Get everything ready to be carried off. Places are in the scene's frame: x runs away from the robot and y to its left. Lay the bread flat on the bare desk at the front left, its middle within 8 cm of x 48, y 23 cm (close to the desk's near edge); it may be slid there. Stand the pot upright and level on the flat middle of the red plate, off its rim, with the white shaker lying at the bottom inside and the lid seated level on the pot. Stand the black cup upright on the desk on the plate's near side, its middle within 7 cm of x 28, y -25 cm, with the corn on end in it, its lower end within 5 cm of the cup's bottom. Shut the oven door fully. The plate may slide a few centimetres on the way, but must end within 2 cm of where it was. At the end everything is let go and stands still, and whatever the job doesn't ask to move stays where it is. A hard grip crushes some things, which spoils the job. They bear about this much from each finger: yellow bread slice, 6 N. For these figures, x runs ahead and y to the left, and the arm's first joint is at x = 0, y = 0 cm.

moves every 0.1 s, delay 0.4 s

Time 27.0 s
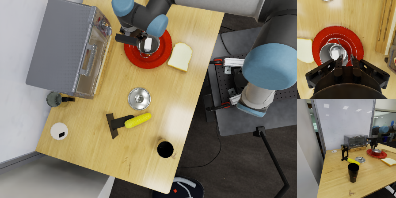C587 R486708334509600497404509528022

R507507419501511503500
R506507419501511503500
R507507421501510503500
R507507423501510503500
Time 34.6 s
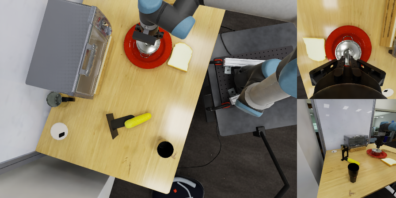C587 R505700334500600499405501530018

R556506500497496501500
R542505500497497501500
R519502499
R509502499
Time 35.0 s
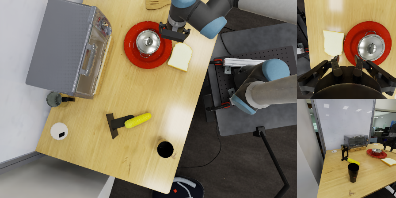C587 R532701335499600493403501524056

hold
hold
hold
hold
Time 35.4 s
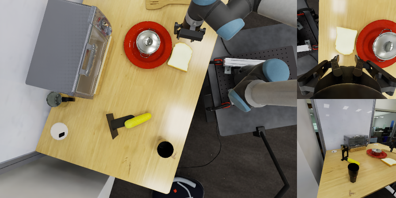C587 R545702335498600490402500520056

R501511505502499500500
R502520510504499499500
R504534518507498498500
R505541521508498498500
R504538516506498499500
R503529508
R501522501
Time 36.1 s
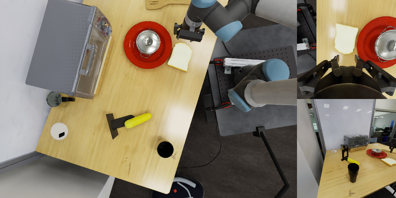C587 R546707337498600493402500519056

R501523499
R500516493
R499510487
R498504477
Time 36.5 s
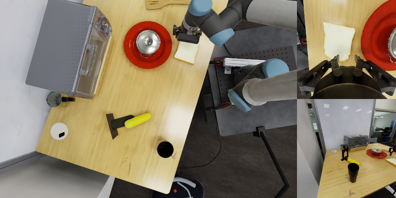C587 R547719342499600500402499518056

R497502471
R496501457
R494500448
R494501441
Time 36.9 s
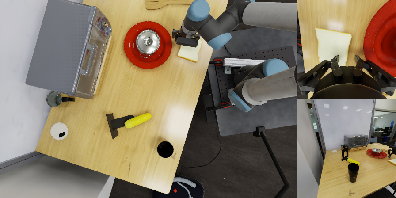C587 R546724339499600500402499518056

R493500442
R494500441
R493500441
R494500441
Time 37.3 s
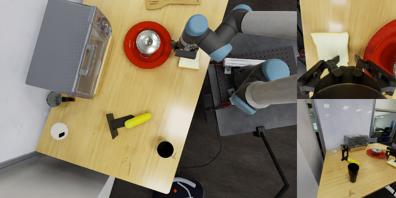C587 R544724324500600500402500518056

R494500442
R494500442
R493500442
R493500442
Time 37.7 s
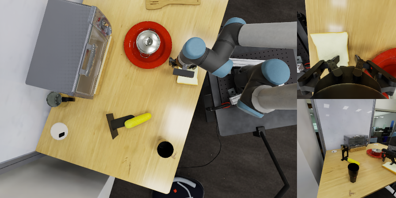C587 R542724303500600500402500518056

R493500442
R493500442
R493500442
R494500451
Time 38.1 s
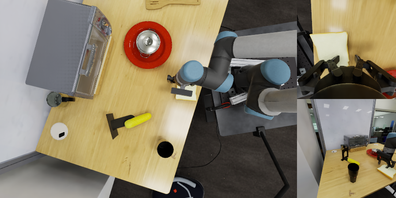C587 R540724282500600500402500518056

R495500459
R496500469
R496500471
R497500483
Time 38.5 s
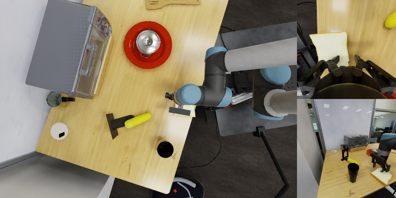C587 R537724261500600500402500518056

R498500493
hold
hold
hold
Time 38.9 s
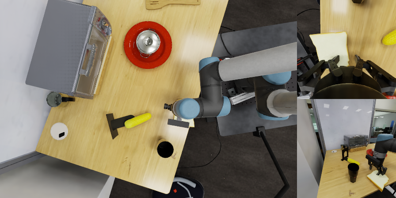C587 R536724249500600500402500518056

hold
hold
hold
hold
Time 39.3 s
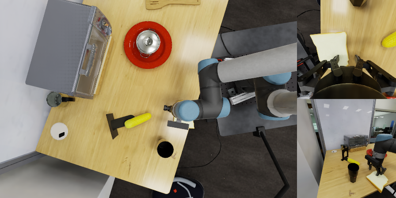C587 R535724248500600500402500518056

R500490500
R500480500
R507468500500508500524
R513464500500516501524
R522472501499532502523
R526483501498542502511
R532493501497549502500
R532494501498549502500
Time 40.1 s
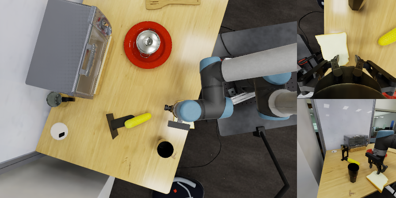C587 R536718249500600500402500519057

R531495502498545502500
R529495502498542502500
R522496501498531502500
R517498501499523501500
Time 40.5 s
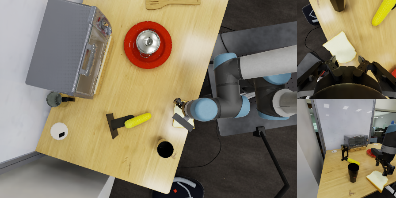C587 R547711249498600499427499568080

R508499500500510500500
R505500500500504500500
hold
hold
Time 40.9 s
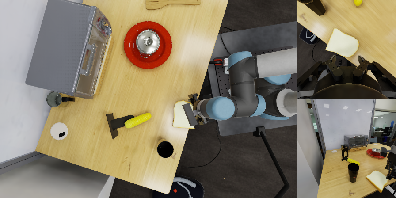C587 R556709250495600498467500594080

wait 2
R506511500500501498500
R511522501501501497500
R514531502501502496500
R514532502501501496500
R508529501500501497500
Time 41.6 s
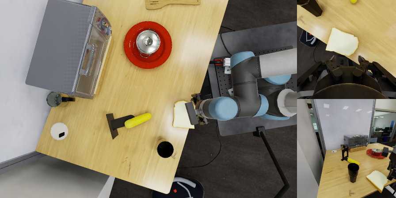C587 R558709250495600499473500596080

R504525500
R497519498
R495516497
R490509494
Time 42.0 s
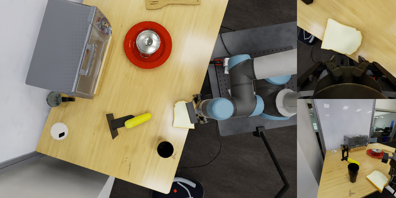C587 R562719250499600500474500597080

R488504492
R482500488
R478500486
R475499484
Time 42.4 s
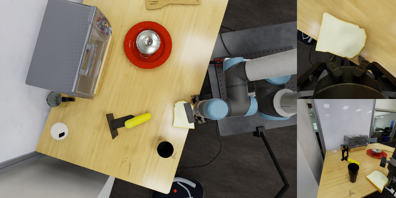C587 R561726250500600500475500597080

R476499484
R476499484
R476500484
R477500485
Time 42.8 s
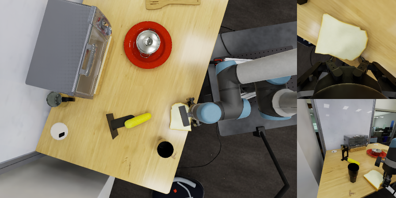C587 R556727246500600500475500597080

R479500486
R487500492
R494500496
hold
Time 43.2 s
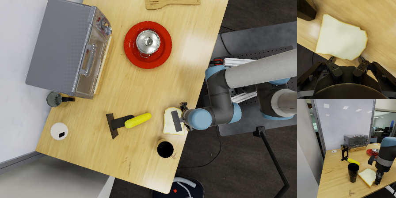C587 R546726240500600500475500597080

hold
R502487501
R504475502
R503449500500500500505
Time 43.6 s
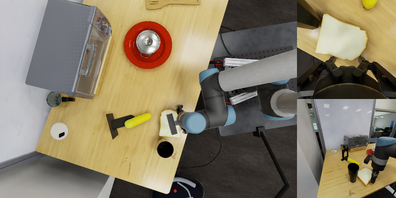C587 R542726237500600500475500597080

R500433496500499500505
R490422484500498501505
R483424475500496501500
R470437459500496501500
R464448450500496500500
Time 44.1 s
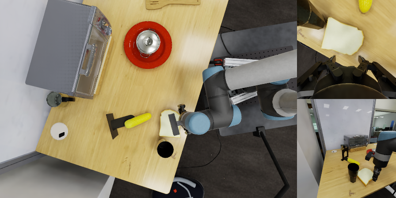C587 R544715238501600500475500597082

R458472440500496500500
R457486438500496500500
R465499449500497500500
R473499461500498500500
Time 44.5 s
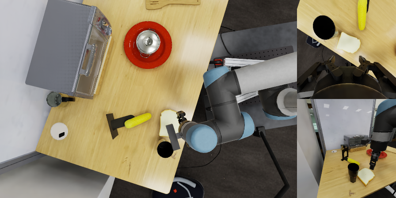C587 R536690227500600500470500596085

R487500481
R494500491
hold
hold
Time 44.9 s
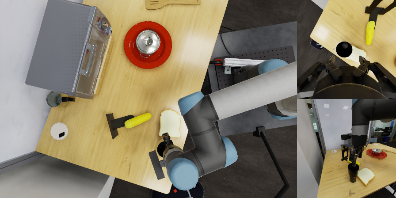C587 R522684207500600500466500594085

R501512500
R501523500
R501533500
R500534500
R500532500
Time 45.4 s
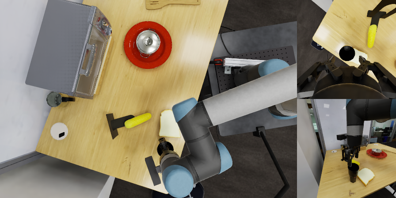C587 R520685204500600500466500594085

R500529500
R501517500
R501508500
R501502500500500500460
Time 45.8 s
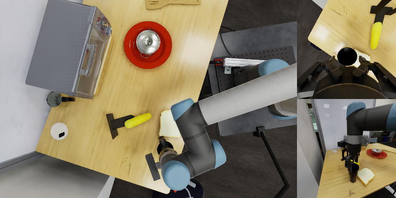C587 R520694204500600500466500594085

R500502500500500500460
R500501500500500500460
R500501500500500500460
R500500500500500500460
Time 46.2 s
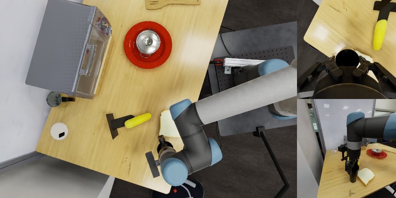C587 R520701204500600500466500594085

R500500500500500500460
hold
hold
R500488500
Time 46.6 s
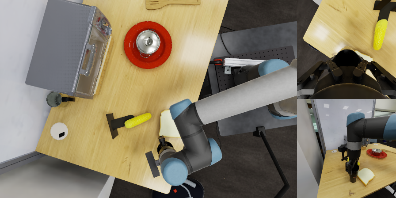C587 R520701204500600500466500594072

R500477500
R503459512
R506451524
R513464549
R517484564
R521499575
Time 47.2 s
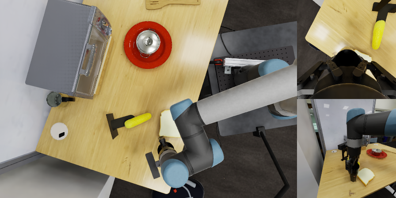C587 R520696204501600500466500594072

R521499574
R521501575
R521501575
R521502575
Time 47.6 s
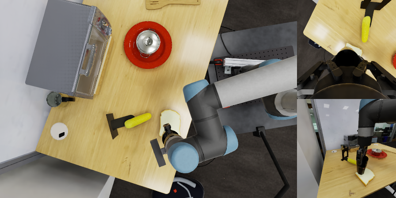C587 R525687222501600500466500594072

R521502575
R522502575
R522502575
R522502575
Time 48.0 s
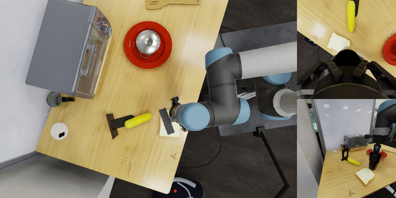C587 R533687249500600500466500594072

R522503575
R522503575
R523503574
R523503574
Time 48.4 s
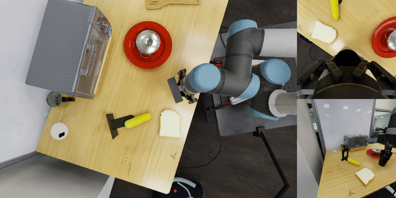C587 R541688276500600500466500594072

R523503574
R522504574
R522503574
R520508566
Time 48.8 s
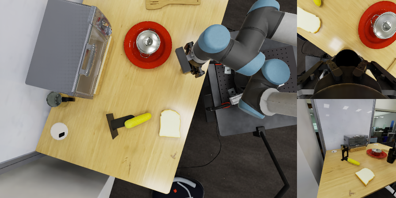C587 R548689303500600500466500594072

R518512558
R510522534
R505528516
R501525501
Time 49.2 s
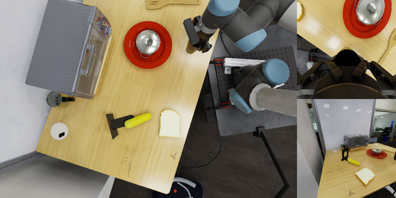C587 R556690330500600500466500594072

R501518501
R501508500
R501504500
R501500500500500500514
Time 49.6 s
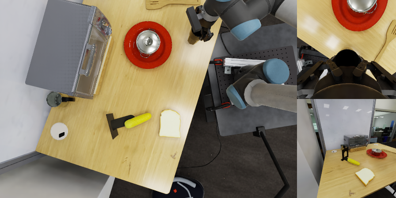C587 R560698341500600500466500594072

R501500500500500500513
R501500500500500500513
R500500500500500500509
hold
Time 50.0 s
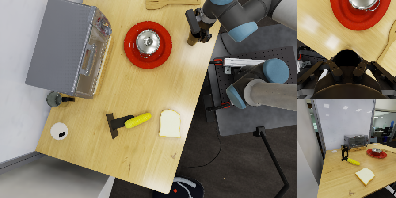C587 R560701342500600500466500594072

hold
R500488500
R500477500
R492464486500500502477
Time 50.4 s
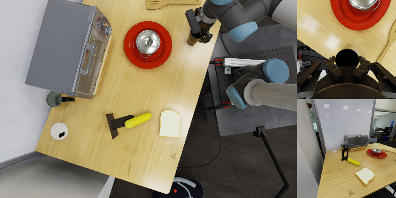C587 R560701342500600500466500594085

R484461472499500505477
R471477450498499508478
R465497440497499509493
R461511431496499510500
R462511431496500510500
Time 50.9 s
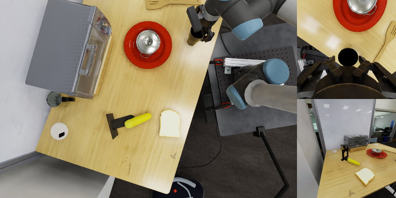C587 R559693339499600499466500594077

R462511431496500511500
R462512431496500510500
R463512431496499510500
R463513430496499510500
